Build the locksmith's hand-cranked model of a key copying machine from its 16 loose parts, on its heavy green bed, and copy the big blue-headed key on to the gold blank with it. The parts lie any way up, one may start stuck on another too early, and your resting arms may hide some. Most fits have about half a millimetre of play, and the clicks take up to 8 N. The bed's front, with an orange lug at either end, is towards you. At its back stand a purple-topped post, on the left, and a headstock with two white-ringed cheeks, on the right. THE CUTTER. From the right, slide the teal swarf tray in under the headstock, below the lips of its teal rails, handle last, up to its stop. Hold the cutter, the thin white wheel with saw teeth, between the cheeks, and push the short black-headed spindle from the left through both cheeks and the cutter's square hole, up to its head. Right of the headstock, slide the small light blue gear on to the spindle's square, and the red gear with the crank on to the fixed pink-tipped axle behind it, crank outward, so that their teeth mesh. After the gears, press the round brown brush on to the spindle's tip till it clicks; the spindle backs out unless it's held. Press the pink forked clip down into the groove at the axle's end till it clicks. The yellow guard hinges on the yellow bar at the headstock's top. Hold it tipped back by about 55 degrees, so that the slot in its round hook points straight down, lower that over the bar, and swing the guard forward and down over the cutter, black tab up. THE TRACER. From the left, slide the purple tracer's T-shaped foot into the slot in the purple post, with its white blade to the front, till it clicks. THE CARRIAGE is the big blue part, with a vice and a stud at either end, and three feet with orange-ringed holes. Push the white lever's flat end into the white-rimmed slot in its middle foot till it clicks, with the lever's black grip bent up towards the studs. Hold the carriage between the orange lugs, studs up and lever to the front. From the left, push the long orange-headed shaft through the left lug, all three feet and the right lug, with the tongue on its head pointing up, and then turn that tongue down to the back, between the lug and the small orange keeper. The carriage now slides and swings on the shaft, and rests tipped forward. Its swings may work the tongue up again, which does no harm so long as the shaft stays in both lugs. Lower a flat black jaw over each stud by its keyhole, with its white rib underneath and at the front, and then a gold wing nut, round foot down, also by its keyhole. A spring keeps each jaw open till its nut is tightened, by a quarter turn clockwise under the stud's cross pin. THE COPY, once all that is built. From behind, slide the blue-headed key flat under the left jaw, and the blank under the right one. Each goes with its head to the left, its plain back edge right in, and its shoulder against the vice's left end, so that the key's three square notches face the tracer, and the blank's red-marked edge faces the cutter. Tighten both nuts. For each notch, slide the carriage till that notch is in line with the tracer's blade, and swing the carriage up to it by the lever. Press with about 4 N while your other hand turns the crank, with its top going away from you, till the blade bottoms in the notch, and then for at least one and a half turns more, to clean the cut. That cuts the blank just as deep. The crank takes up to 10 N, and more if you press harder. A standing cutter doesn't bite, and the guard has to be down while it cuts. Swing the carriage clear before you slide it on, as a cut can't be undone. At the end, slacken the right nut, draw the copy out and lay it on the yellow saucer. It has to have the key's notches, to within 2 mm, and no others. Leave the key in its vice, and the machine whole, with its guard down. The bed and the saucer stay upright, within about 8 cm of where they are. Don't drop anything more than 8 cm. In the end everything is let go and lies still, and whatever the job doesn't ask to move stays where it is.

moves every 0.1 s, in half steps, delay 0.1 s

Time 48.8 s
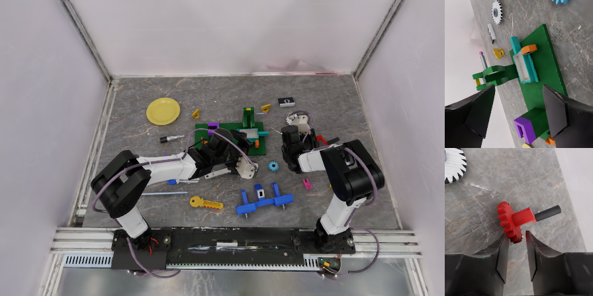C561 R580732383559540570577446467026 L510714371572553544471581449070

R476470479496500500500 L466506533487496510475
R464450483493494506500 L447502549479494513481
R459426494496490516500 L433496561473492512500
R469428502499492517500 L443504541473496512500
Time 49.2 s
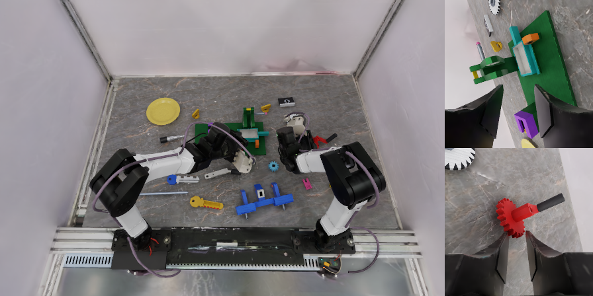C561 R577730381557543570577443472026 L505712377568557545471578445045

R473448506495486522500 L442512525469498513500
R478474506490480524500 L437516515465500511500
R479484508486476527500 L429510520461498510500
R476478516491472531500 L417498521461496505500
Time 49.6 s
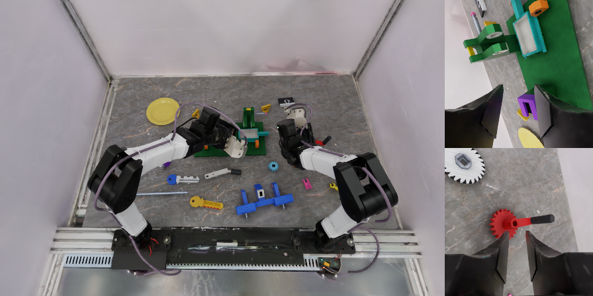C561 R573722382550549572583449477026 L495711385563565542471571435045

R476470520493472532500 L416494514460496503500
R474470521496468531500 L419496501458498502500
R470474520496466529500 L419494492457496499500
R468474519496466529500 L420492488456496496500
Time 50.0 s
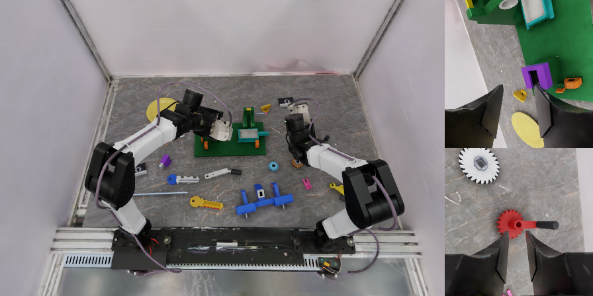C561 R571720384536558573590459488026 L481706392559571538476561425045

R468474519499464528500 L419490481457496495500
R465466520501462529500 L419502481456494490500
R464462519505460530500 L419514476456492486500
R462460519505462528500 L428524474459494485500
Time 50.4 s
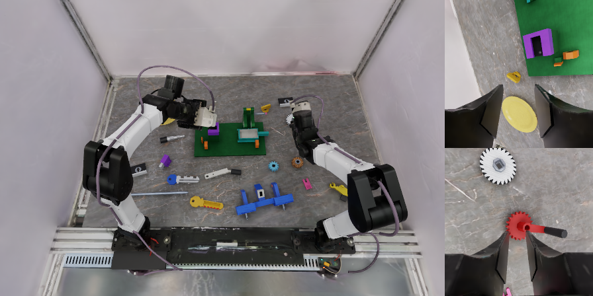C561 R568720385519564574595469502026 L467703395558575533483550415045

R460454518507462529500 L431536473459492483500
R459450515510460528500 L436538477461492479500
R462448512510462528500 L442538478464492476500
R463442510512460527500 L440538479465490474500
